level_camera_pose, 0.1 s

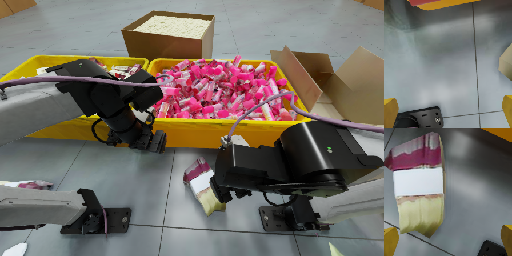R 114 400 161, -17 92 36, 90 0 43, 94. L -147 382 248, 3 99 17, 99 0 -17, 93. Camera 566, 0 77 64, 100 0 0
R528600290483592536590500543094 L463595312503599517599500483093

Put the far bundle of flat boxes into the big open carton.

R524604288482590540590498543094 L463595312503599517599500484094
